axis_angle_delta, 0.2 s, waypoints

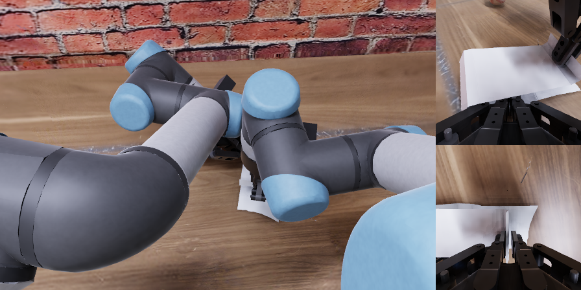R 600 -79 61, 18 -5 -98, -94 27 -19, 8. L 694 -78 22, -43 -67 -61, -84 54 -1, 1. Camera 93 60 799, 63 -8 -77, -12 -99 0

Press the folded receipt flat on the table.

right position: -0.3 0.2 -0.7; rotation: 0.09 0.94 0.34 0.4; gripper: 0.0
left position: 0.0 0.2 -0.2; rotation: 0.85 0.49 0.17 0.3; gripper: 0.0
